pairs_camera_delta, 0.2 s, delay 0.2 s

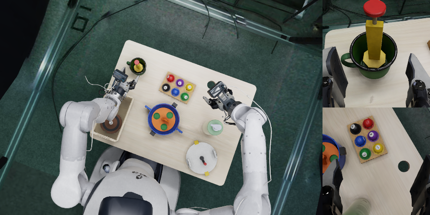R 226 -72 1221, -50 -52 69, 76 -64 6, 87. L -151 -181 1415, 48 -80 35, 87 49 -7, 75. Camera 1535, 0 -8 -100

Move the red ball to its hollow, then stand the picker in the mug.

R: position x=+0 y=+0 z=+0 rotation rx=-0.1 ry=+0.1 rz=-0.1 grip=+1 | L: position x=-17 y=+21 z=-70 rotation rx=-0.1 ry=-0.1 rz=+0.0 grip=+13
